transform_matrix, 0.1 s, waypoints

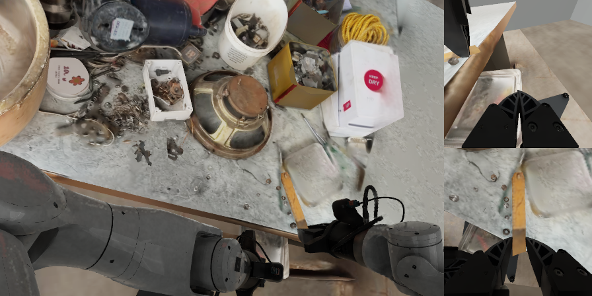R 207 -326 12, 32 5 -95, 17 -99 1, 23. L 141 -236 -46, -12 -76 -64, -97 22 -8, 2. Camera 148 199 692, 31 -44 -84, -14 -90 41
right matrix: 0.932 0.167 0.323 0.207 0.160 -0.986 0.048 -0.326 0.327 0.007 -0.945 0.012; gripper: 0.023
left matrix: -0.203 -0.972 -0.121 0.141 -0.613 0.223 -0.758 -0.236 0.764 -0.079 -0.641 -0.046; gripper: 0.002

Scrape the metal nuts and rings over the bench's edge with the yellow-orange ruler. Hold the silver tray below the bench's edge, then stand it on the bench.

right matrix: 0.923 0.220 0.315 0.214 0.209 -0.975 0.071 -0.306 0.323 0.000 -0.946 0.013; gripper: 0.000
left matrix: -0.202 -0.972 -0.122 0.139 -0.613 0.222 -0.759 -0.236 0.764 -0.078 -0.640 -0.046; gripper: 0.000
